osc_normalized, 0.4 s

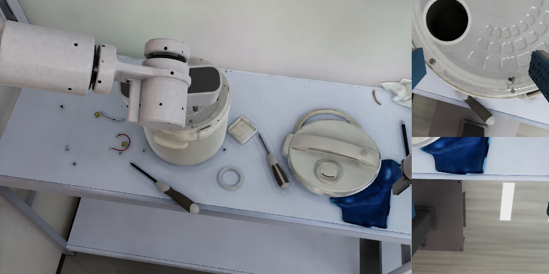R 417 -412 211, 3 2 -100, 3 -100 -2, 94. L 510 78 234, 31 10 -95, 25 -97 -1, 75. Camera 65 -57 983, 46 7 -88, 16 -99 0

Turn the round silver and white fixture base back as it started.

[0.000, 0.000, 0.000, 0.000, 0.000, 0.000, -1.00, 0.070, 0.330, -0.018, 0.040, -0.115, 0.577, -0.61]
